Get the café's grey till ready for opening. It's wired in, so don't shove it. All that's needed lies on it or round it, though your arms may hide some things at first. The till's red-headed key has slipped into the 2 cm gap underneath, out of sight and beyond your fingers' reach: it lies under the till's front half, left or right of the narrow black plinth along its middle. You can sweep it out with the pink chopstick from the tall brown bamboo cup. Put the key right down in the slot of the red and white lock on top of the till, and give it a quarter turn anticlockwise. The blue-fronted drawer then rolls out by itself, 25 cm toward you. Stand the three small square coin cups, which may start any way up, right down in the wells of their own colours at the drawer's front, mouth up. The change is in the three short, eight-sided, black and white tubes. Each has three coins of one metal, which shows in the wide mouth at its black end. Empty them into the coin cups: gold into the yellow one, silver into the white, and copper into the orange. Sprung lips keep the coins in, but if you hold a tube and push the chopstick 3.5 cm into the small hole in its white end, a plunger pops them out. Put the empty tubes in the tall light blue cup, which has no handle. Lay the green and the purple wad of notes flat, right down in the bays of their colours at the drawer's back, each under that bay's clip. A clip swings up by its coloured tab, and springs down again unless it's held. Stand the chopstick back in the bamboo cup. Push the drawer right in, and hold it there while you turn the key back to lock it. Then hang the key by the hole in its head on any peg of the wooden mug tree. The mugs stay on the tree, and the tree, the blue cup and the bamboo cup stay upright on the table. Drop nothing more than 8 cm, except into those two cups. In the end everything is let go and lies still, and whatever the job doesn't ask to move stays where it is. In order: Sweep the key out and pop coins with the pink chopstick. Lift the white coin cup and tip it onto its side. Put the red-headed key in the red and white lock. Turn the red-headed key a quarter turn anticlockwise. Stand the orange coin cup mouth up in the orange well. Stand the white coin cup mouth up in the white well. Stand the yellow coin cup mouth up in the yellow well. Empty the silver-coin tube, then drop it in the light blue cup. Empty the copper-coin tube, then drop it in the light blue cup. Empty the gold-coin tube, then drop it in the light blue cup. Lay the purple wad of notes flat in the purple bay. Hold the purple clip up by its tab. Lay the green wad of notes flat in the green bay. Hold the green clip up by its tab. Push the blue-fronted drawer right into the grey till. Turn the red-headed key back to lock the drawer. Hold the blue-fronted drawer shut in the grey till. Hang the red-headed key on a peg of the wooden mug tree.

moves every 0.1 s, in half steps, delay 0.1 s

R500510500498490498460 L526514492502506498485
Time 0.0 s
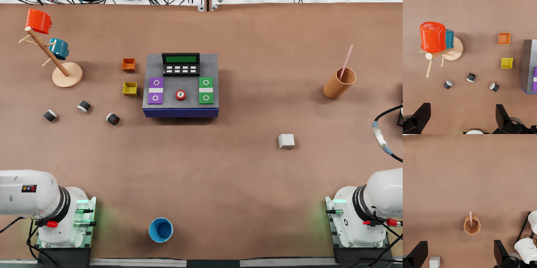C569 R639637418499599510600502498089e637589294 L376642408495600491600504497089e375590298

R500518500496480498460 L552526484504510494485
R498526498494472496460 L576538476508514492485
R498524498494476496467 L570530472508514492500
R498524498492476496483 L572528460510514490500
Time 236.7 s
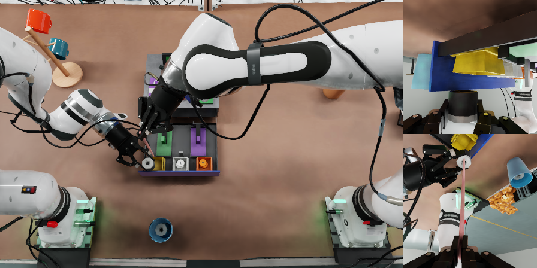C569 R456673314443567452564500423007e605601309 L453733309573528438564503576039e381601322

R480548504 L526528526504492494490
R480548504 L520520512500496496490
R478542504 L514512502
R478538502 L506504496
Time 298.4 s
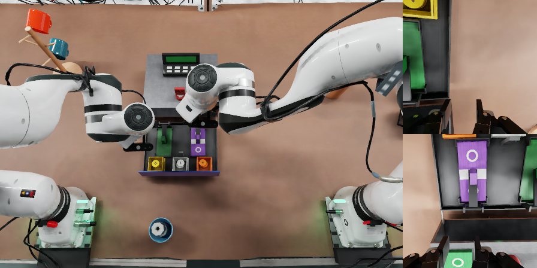C569 R500724359501598522400501500044e606607320 L439735347476592530403478490038e390588278

R504484560488500500524 L568508466490508480500
R498500552486500502511 L560508470490508482500
R494512542486498502500 L554508474492508484500
R492516534484498502500 L550506476492506484500
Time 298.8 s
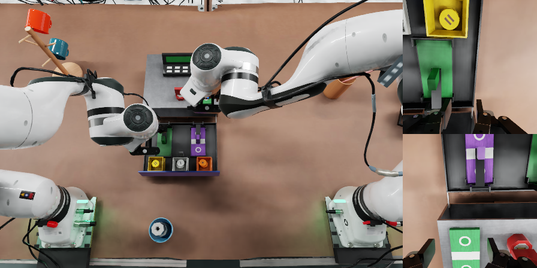C569 R503722369501598519400501500074e608608323 L450735342487596526401488495038e390588279

R490516530486500502500 L542506478492506486500
R490512526486500502500 L536506482494504488500
R488508522488500502500 L528504486496504492500
R488506518490500502500 L526504486496504492500
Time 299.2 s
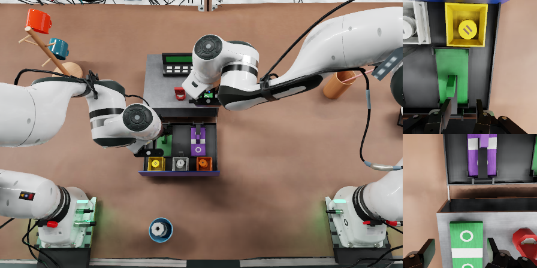C569 R504724374501599516400501500074e608611326 L456736340494597523400495498038e390588281

R490504516490500502500 L524504486496504492500
R490504516490498502500 L524504486496504492500
R492504516490498502500 L522502488496504494500
R490502514492500502500 L518502490496502494500
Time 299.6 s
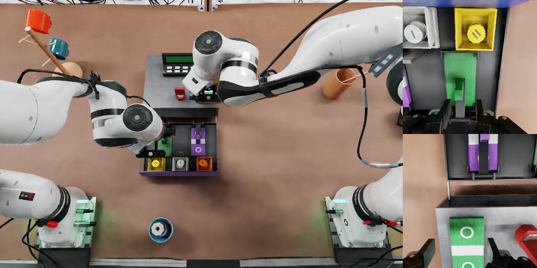C569 R504726377501599514400501500074e608613328 L459737339498598522400498499038e391588283

R490500508492500502500 L512502492
R488498502492500502500 L508502494
R488496500494498502500 L504502494
R488496500494498502500 L504500494
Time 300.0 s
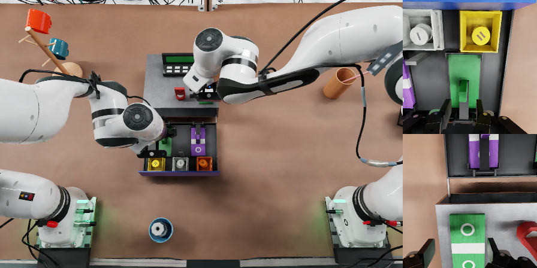C569 R505726378501599513400501500074e608614329 L460737338499598521400499499038e391589283

R488496498494500502500 L504500494
R490498500 L502500496
R492500500 L500502496
R494502500
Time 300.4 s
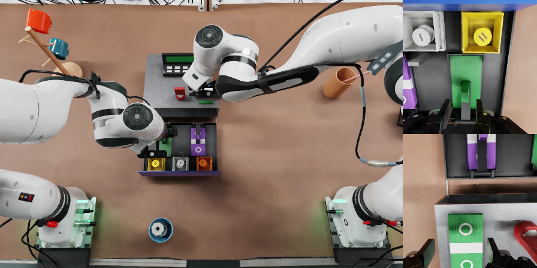C569 R504726378500599511400500500074e608614329 L461737338500598520400500500038e391589283

R496502498 L498502498
L496502498
hold
hold
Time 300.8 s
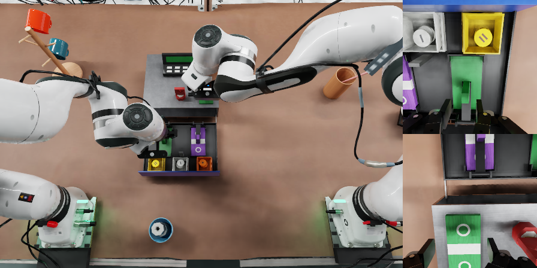C569 R503726378500599510400500500074e607615330 L461737337500598520400500500038e391589284

hold
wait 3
R500512502 L500514504
R500524502 L500528506
R498528500 L500532506
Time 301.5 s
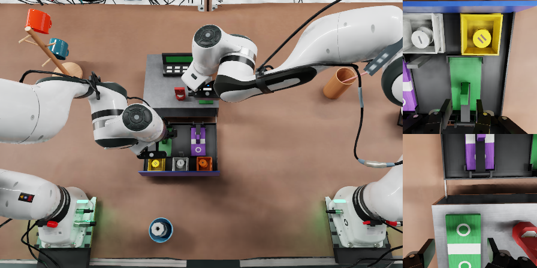C569 R503726378501599510400501500074e607615330 L460737337500598521400500500038e391589285

R496528500 L502538508
R492522500 L506536510
R490516504 L510530514
R490512506 L512526516
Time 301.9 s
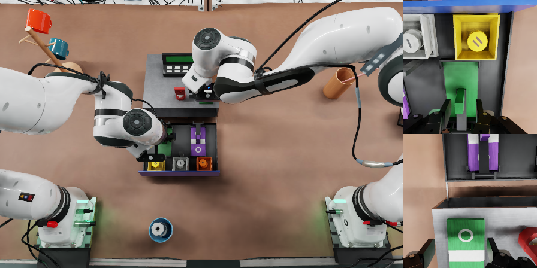C569 R504730378502600509400502500074e607616330 L459742337499598521400499501038e392590291

R488510506 L512524516
R488508506504498504500 L512516514
R488514508504498504500 L512510512
R490518508504498504500 L512504512
